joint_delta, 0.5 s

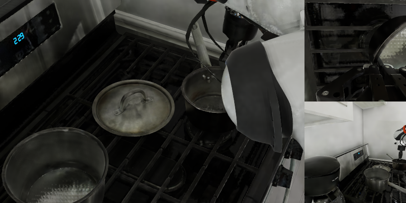R joints -36 43 -18 -74 19 113 -67, 500 -527 115, 4 10 -99, -18 98 9, 4. Camera 117 216 801, 46 -56 -68, -77 -63 0

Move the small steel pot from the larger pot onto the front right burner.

R480524516516523509476531
